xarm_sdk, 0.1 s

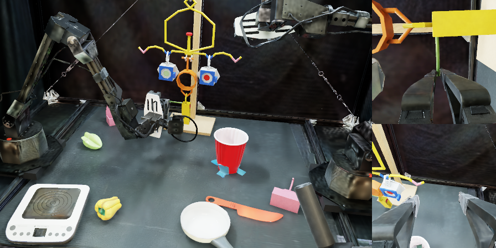R 145 -182 385, 89 9 -45, 14 -99 8, 53. L 243 78 123, 94 -33 2, 2 -2 -100, 3. Camera -808 -98 618, 88 9 -47, 12 -99 4
right.set_servo_cartesian([145.3, -181.6, 384.5, 169.5, -62.8, 17.6])
right.set_gripper_position(724)
left.set_servo_cartesian([243.3, 78.5, 123.3, -88.8, -0.6, -109.2])
left.set_gripper_position(39)

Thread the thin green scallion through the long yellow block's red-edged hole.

right.set_servo_cartesian([145.2, -181.7, 384.5, 169.6, -62.7, 17.5])
right.set_gripper_position(718)
left.set_servo_cartesian([242.1, 75.7, 120.4, -88.9, 0.1, -109.3])
left.set_gripper_position(24)
